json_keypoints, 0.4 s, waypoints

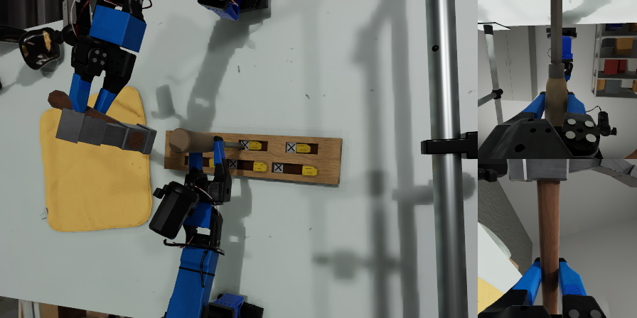R 86 -67 348, 31 95 0, 25 -8 97, 16. L -4 -28 178, -4 -100 -7, 100 -4 0, 29. Camera -273 -21 699, 38 2 -93, -92 -3 -38
{"right": {"points": [48.1, -180.6, 348.1, 81.2, -65.1, 330.7, 90.1, -68.1, 365.9]}, "left": {"points": [0.1, 92.1, 186.5, 20.0, -28.4, 177.8, -28.5, -26.7, 177.9]}}

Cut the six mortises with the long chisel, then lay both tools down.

{"right": {"points": [49.4, -178.0, 323.4, 85.4, -63.5, 313.6, 88.5, -64.5, 333.3]}, "left": {"points": [0.2, 92.1, 186.5, 5.8, -27.9, 177.8, -14.2, -27.2, 177.9]}}
